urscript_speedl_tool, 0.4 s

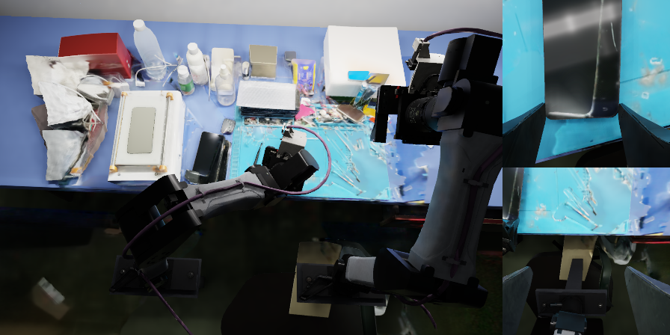R 293 568 287, 0 89 46, 100 2 -5, 87. L 94 831 301, 23 74 64, 95 -3 -31, 66. Camera 872, 0 93 36, 100 0 0

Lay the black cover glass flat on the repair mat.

speedl(in_tool([0.000, 0.000, 0.000, 0.00, 0.00, 0.00]), a=5) # right
rq_move(0) # right
speedl(in_tool([-0.005, 0.001, 0.006, 0.00, 0.01, 0.00]), a=5) # left
rq_move(25) # left
